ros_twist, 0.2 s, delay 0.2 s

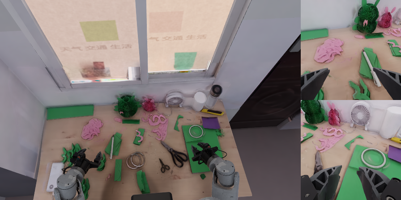R 355 -267 115, 74 29 -61, 34 -94 -4, 33. L 357 304 119, 77 -23 -59, -27 -96 3, 79. Camera 20 5 1246, 50 -3 -87, -6 -100 0

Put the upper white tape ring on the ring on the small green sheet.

right_twist: {linear: {x: -0.002, y: 0.147, z: -0.018}, angular: {x: -0.14, y: 0.15, z: 0.70}}
right_gripper: {position: 0.020}
left_twist: {linear: {x: 0.000, y: 0.000, z: 0.000}, angular: {x: 0.00, y: 0.00, z: 0.00}}
left_gripper: {position: 0.079}
